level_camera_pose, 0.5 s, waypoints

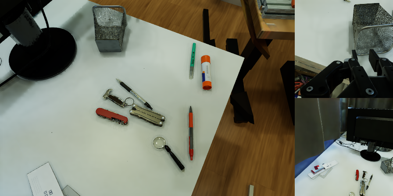R -66 450 593, -11 65 -76, -99 -3 12, 27. Camera 544, 0 89 46, 100 0 0
R484612398489565424401497512027

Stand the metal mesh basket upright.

R483624384488575435401498515028
